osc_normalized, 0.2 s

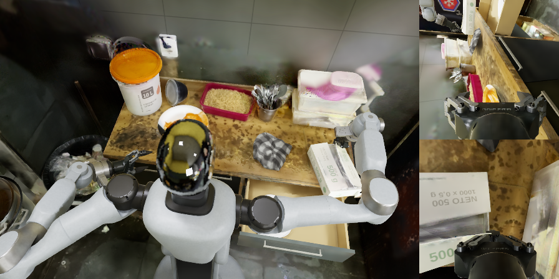R 545 -577 59, 39 7 -92, 91 16 39, 0. L 270 252 130, 59 -71 -38, -24 29 -93, 99. Camera -360 -113 1205, 58 10 -81, 16 -99 0

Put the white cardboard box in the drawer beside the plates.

[-0.053, -0.048, 0.001, 0.000, 0.000, 0.000, 1.00, 0.000, 0.000, 0.000, 0.000, 0.000, 0.000, -0.96]
